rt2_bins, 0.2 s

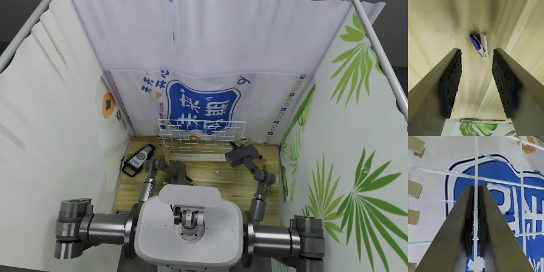R 591 -183 255, 81 37 -46, -42 91 -2, 2. L 414 51 38, 4 -50 -87, 100 9 0, 26. Camera -159 -36 1514, 53 1 -85, 7 -100 2

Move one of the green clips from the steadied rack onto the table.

0 128 128 128 128 128 128 255 130 131 132 128 128 128 185
